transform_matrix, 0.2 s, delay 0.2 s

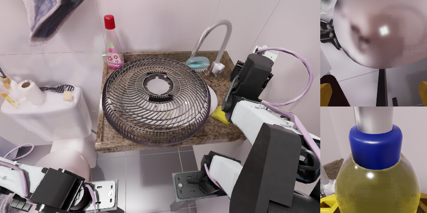R 296 -379 196, 73 -65 -19, -66 -75 1, 53. L 82 448 -240, -3 19 -98, 94 -32 -9, 94. Camera -87 0 553, 58 -11 -81, -11 -99 6
right matrix: 0.146 -0.664 0.733 0.296 -0.117 -0.748 -0.654 -0.379 0.982 0.010 -0.187 0.196; gripper: 0.053
left matrix: 0.331 0.943 -0.028 0.082 0.928 -0.320 0.191 0.448 0.171 -0.090 -0.981 -0.240; gripper: 0.094

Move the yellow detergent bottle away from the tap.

right matrix: 0.188 -0.685 0.704 0.286 -0.158 -0.728 -0.667 -0.380 0.969 0.014 -0.245 0.162; gripper: 0.013
left matrix: 0.398 0.915 0.070 0.133 0.886 -0.403 0.232 0.449 0.240 -0.030 -0.970 -0.187
